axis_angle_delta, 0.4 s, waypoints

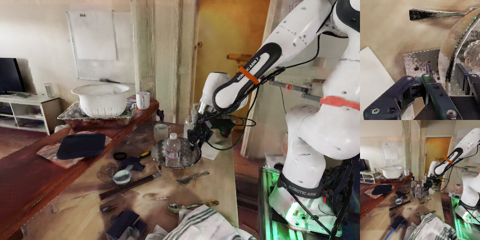R 399 -40 104, 17 13 -98, 55 81 20, 38. Camera 208 626 522, 35 -86 -38, -92 -40 4

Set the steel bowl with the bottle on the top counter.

position: 0.3 -0.1 -0.1; rotation: -0.32 -0.95 0.04 0.9; gripper: 0.0
